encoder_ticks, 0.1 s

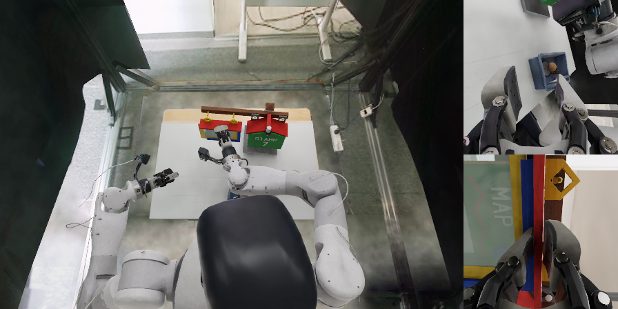R joints -21 -78 -21 -81 -106 23 60, 576 76 237, 95 31 -2, 2 0 100, 9. L joints 109 -52 -102 -103 -9 -20 -60, 379 259 204, 49 -80 -34, -29 -52 80, 39. Camera 29 17 1239, 39 1 -92, 0 -100 -1
1814,1157,1815,1124,841,2307,2728,9,3287,1457,890,876,1944,1824,1361,39

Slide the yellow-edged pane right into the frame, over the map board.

1814,1152,1820,1150,850,2308,2706,0,3287,1457,890,876,1944,1824,1361,40
